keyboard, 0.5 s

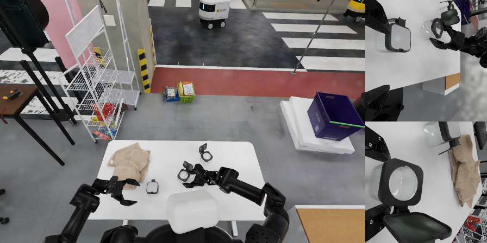R 39 1209 537, -71 65 29, 39 1 92, 75. L -236 1118 396, 87 50 0, 0 0 -100, 92. Camera 1251, 1 75 66, 100 -2 0

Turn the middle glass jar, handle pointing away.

R> d2 s10 q19 x12 L> x1
